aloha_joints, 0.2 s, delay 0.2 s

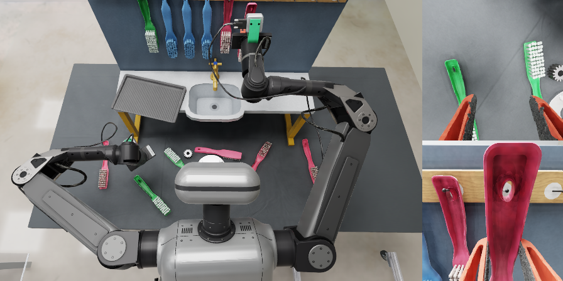R joints 68 157 -71 -64 -88 87, 608 -104 617, 100 -2 1, -2 -100 2, 25. L joints -38 123 -34 21 90 -123, 336 271 196, 28 2 -96, 54 -83 15, 46. Camera -17 24 1172, 41 -2 -91, -2 -100 1
[-0.669, 2.148, -0.585, 0.368, 1.563, -2.150, 0.47, 1.186, 2.732, -1.240, -1.120, -1.533, 1.516, 0.26]

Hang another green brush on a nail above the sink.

[-0.405, 2.067, -0.643, 0.382, 1.502, -2.156, 0.47, 1.154, 2.744, -1.315, -1.139, -1.486, 1.491, 0.00]
